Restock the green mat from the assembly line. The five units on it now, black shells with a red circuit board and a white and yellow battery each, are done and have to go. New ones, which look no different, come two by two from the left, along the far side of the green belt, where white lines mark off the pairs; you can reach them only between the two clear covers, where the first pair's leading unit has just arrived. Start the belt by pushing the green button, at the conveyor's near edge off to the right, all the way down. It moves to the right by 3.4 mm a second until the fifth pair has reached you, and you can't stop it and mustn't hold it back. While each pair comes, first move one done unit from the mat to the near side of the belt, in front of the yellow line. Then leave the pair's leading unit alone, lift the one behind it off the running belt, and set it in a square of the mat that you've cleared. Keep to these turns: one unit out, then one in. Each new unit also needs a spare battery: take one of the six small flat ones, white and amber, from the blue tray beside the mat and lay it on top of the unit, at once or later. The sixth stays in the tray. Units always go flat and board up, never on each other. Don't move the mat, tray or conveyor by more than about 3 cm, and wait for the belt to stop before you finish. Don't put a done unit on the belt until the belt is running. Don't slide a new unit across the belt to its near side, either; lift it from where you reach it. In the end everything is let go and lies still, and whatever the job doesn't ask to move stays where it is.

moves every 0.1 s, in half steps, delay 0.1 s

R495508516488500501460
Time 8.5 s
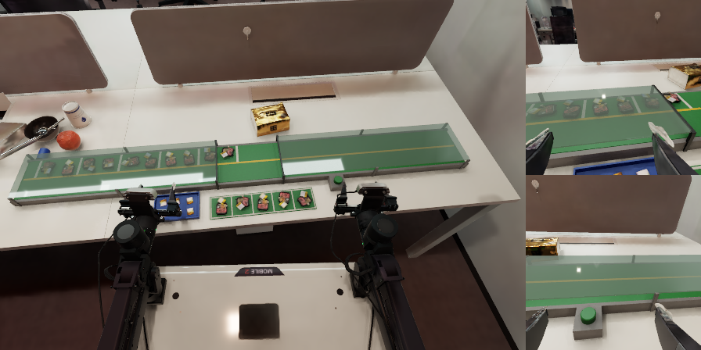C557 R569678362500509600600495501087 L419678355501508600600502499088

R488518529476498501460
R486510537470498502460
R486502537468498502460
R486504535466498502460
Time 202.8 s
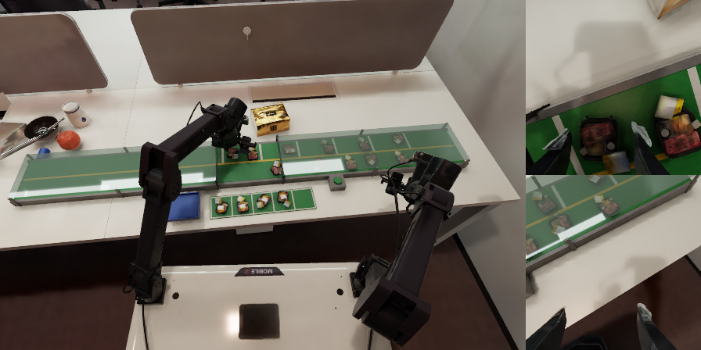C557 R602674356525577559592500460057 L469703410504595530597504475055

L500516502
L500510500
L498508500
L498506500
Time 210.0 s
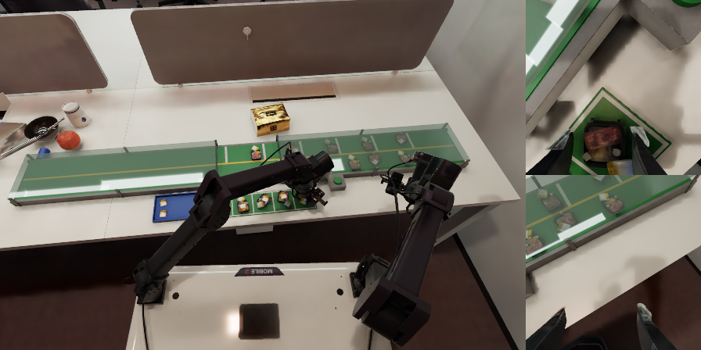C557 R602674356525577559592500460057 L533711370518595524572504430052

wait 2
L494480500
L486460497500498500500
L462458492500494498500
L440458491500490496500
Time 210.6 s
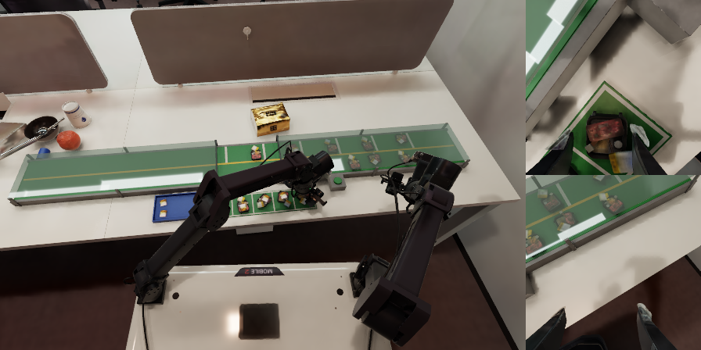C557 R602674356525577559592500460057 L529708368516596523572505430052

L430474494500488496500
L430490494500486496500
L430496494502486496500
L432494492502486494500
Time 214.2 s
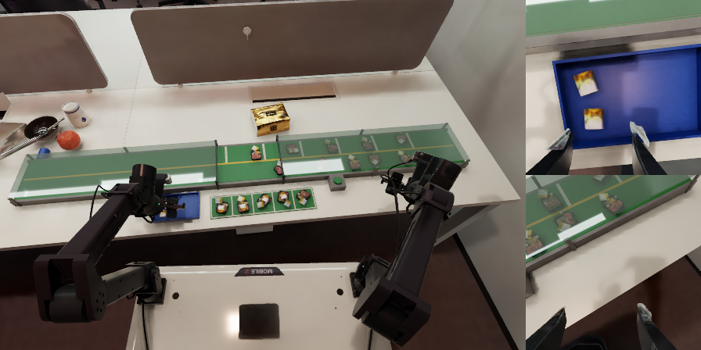C557 R602674356525577559592500460057 L417705348499596530600501499052

L488504493
L488504493
L492504496
L498504496
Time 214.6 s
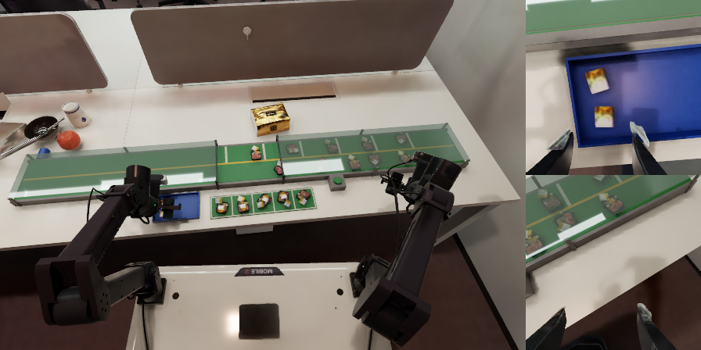C557 R602674356525577559592500460057 L415705348499595530600501501052

L502504496
L502504498
L502502498
L504502498
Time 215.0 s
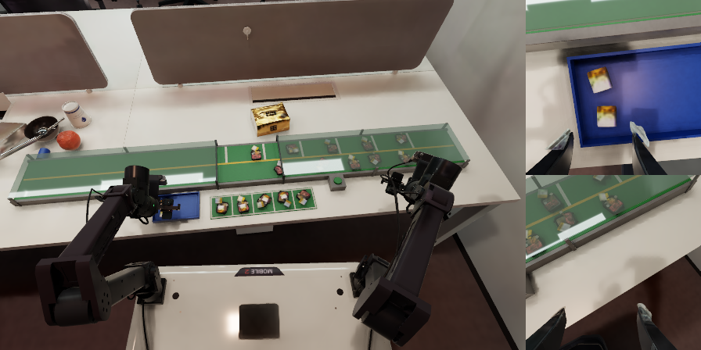C557 R602674356525577559592500460057 L414705348499595530600501500052

L502502498
hold
hold
hold
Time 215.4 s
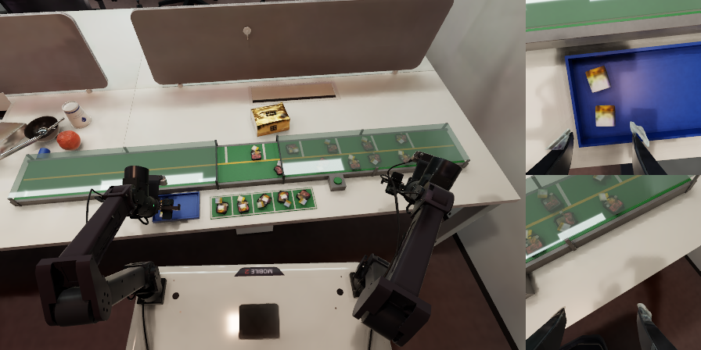C557 R602674356525577559592500460057 L414706347500596530600500500052

hold
L500512506500498500481
L499520512500498500481
L499522516500498500489
L499516516
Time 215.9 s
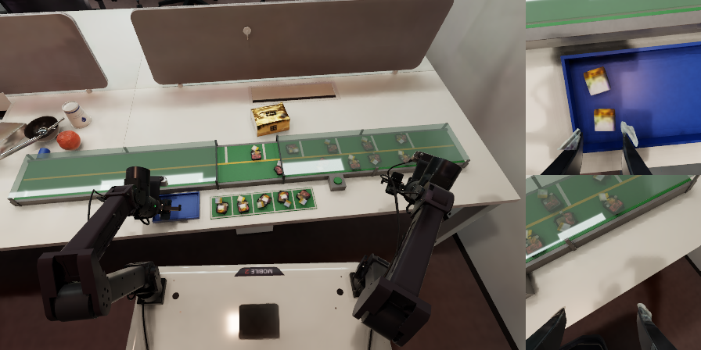C557 R602674356525577559592500460057 L414709348500596529600500501034

L499508510
L498508506
L498512504
L500516504
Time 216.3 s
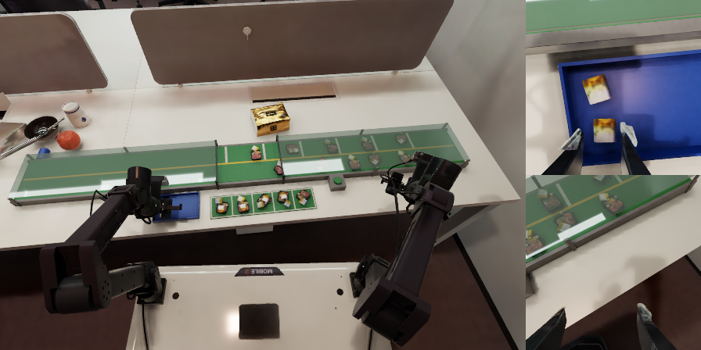C557 R602674356525577559592500460057 L414711349500596529600500501033

L500516504
L500510504
L500504504
hold
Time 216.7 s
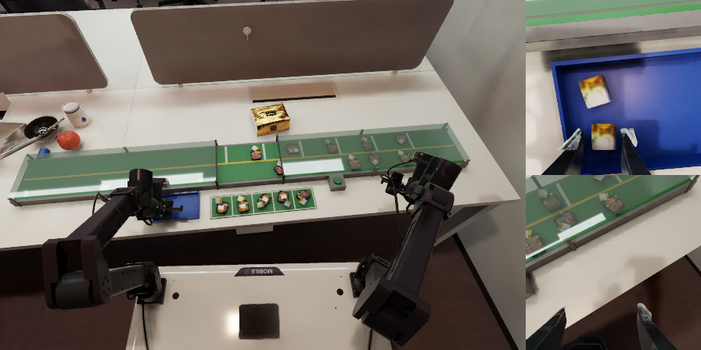C557 R602674356525577559592500460057 L414713350500596529600500501033

hold
hold
L500500502500500500466
L500500500500500500466
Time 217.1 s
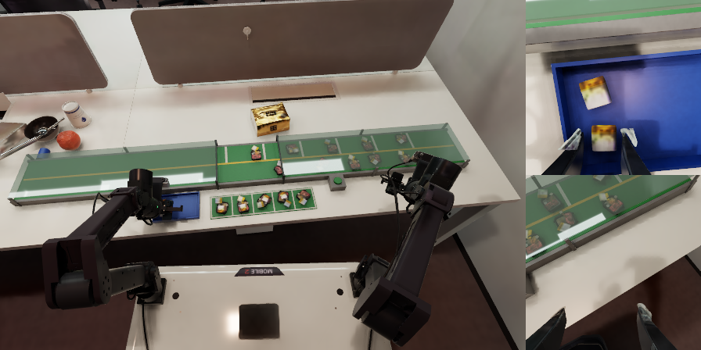C557 R602674356525577559592500460057 L414713350500596529600500501027

L498500500500500502480
L500500500500500500482
L498500500500500500482
L500500500500500500482
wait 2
L500486500
L502470500
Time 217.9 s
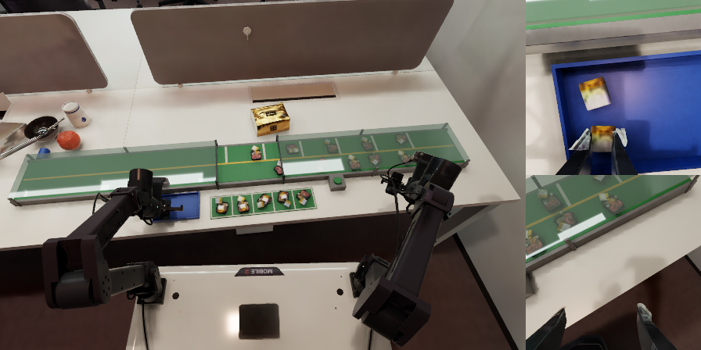C557 R602674356525577559592500460057 L414712350500596529600500501018

L524460503500502500490
L544458506500506500490
L562472505500508500490
L566484507500506500490
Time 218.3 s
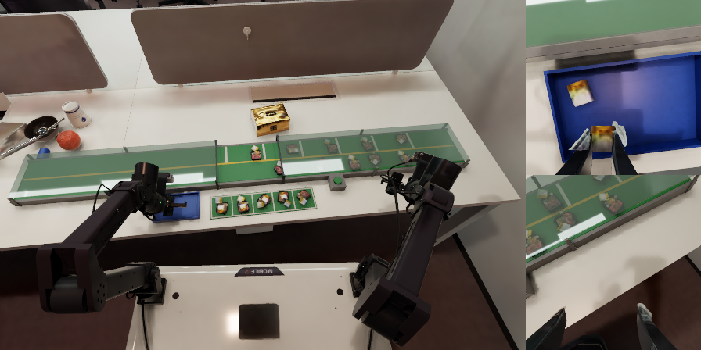C557 R602674356525577559592500460057 L420706351501596530600500497018

L570494510500506500490
L567494514500508500490
L569494514500508500490
L569494516502510500490
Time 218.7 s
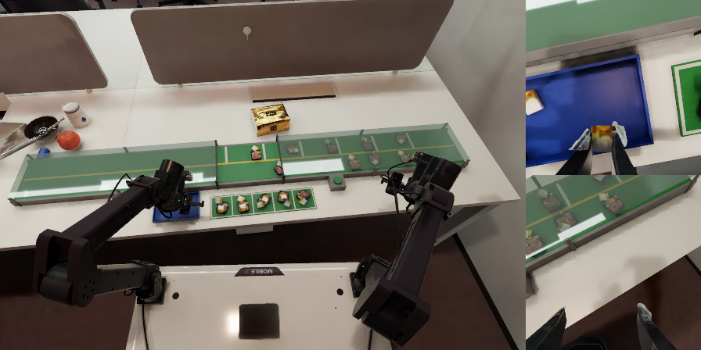C557 R602674356525577559592500460057 L434705352503596528599500489018

L569496516502510500490
L569496516502510500490
L571494516502512498490
L571494516504512498490
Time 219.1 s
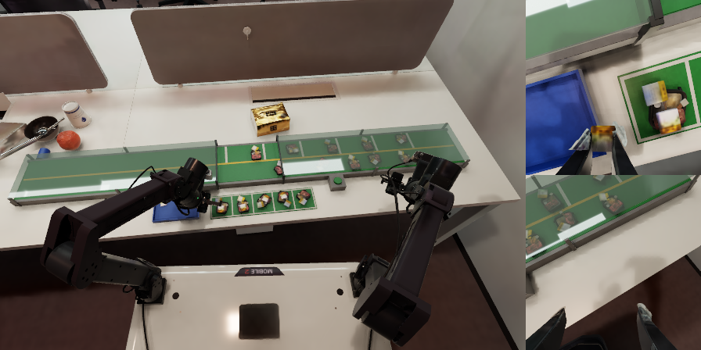C557 R602674356525577559592500460057 L447705355505596527598500481018

L571494518504512500490
L571494518502514500490
L571494516502514500490
L571494514502514500490
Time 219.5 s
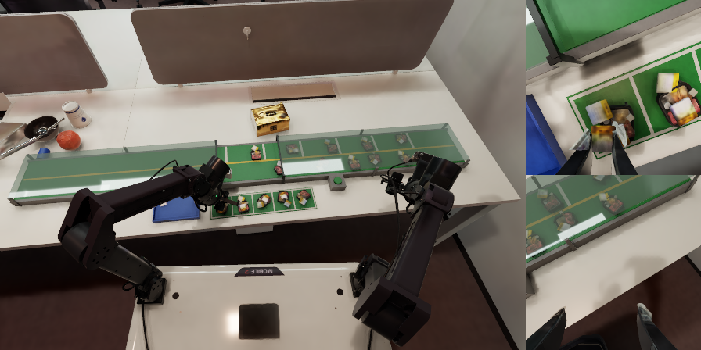C557 R602674356525577559592500460057 L463705357509596527595500470018

L571496514502514500490
L569496514502514500490
L567494514502516500490
L569494514502516500490
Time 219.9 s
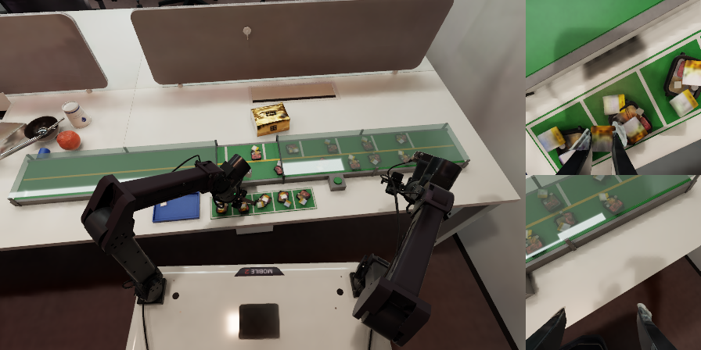C557 R602674356525577559592500460057 L477705360512596526592499460018

L569494512502516500490
L570496510500516500490
L569494512500516500490
L570496510500516500490
